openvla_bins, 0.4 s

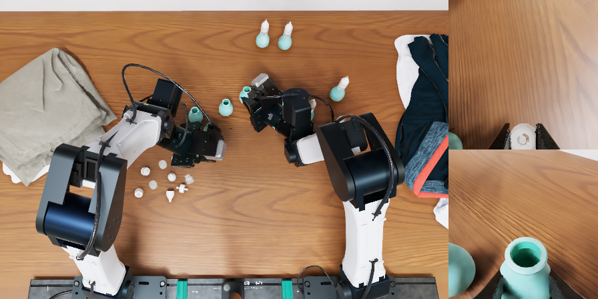R 61 -136 977, -62 -52 59, 75 -61 25, 26. L -30 16 892, 65 33 69, -18 94 -27, 19. Camera 908, 1 -33 -94

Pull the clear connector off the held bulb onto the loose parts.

128 130 136 128 128 129 44 128 131 136 128 127 127 16
